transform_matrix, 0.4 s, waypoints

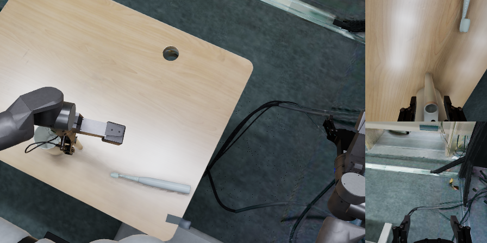R 579 -229 157, 81 13 -57, 14 -99 -2, 70. L 254 392 89, -3 7 -100, -95 -30 0, 47. Camera 108 -1 1227, 27 13 -95, 44 -90 0
right matrix: 0.565 0.144 0.812 0.579 0.068 -0.989 0.128 -0.229 0.822 -0.017 -0.569 0.157; gripper: 0.070
left matrix: 0.296 -0.955 -0.026 0.254 -0.952 -0.297 0.071 0.392 -0.076 0.003 -0.997 0.089; gripper: 0.047

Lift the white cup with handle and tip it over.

left matrix: 0.289 -0.957 -0.025 0.254 -0.954 -0.290 0.072 0.393 -0.076 0.003 -0.997 0.086; gripper: 0.000
